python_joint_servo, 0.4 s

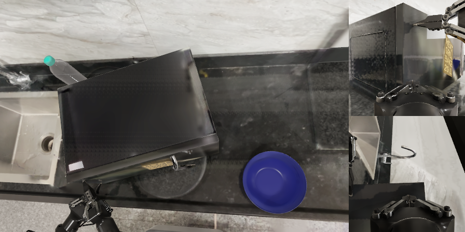R joints -37 82 -23 124 -83 -26 -44, 464 191 209, 80 60 -1, 1 0 100, 0. L joints 94 -43 -41 -123 -46 -2 15, 459 204 86, 85 -53 -1, -53 -85 1, 0. Camera 476 -193 885, 27 18 -95, 5 -98 -17
right.servo_j([-0.647, 1.427, -0.407, 2.168, -1.445, -0.451, -0.762])
right.gripper.move(0.000)
left.servo_j([1.633, -0.753, -0.709, -2.151, -0.800, -0.038, 0.267])
left.gripper.move(0.000)

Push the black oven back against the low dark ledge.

right.servo_j([-0.639, 1.429, -0.400, 2.150, -1.449, -0.453, -0.761])
left.servo_j([1.621, -0.745, -0.720, -2.134, -0.817, -0.036, 0.278])
